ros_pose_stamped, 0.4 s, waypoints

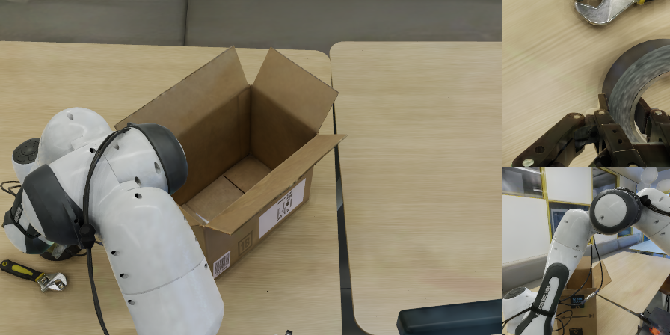R 446 412 40, -1 0 -100, 40 91 0, 30. Camera -196 -58 1300, 57 5 -82, 9 -100 0
pose: {position: {x: 0.4455, y: 0.4124, z: 0.0404}, orientation: {x: -0.206, y: -0.979, z: 0.001, w: 0.004}}
gripper: {position: 0.0298}

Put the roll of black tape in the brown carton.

pose: {position: {x: 0.4500, y: 0.4119, z: 0.0652}, orientation: {x: -0.202, y: -0.979, z: 0.001, w: -0.002}}
gripper: {position: 0.0000}
